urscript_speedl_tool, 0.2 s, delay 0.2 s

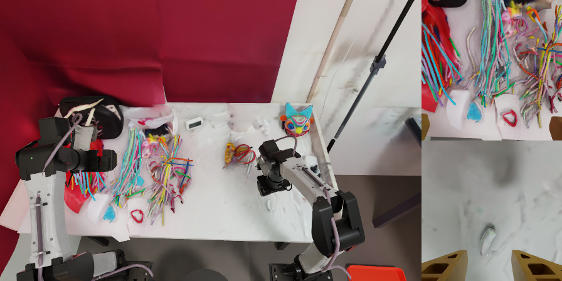R 202 905 386, -1 100 2, 96 0 28, 34. L -373 671 391, 2 87 49, 100 -2 -1, 94. Camera 981, -2 83 56, 100 2 0

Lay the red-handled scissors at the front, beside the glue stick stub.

speedl(in_tool([0.073, 0.016, 0.008, -0.01, 0.05, -0.70]), a=5) # right
rq_move(161) # right
speedl(in_tool([0.000, 0.000, 0.000, 0.00, 0.00, 0.00]), a=5) # left
rq_move(0) # left
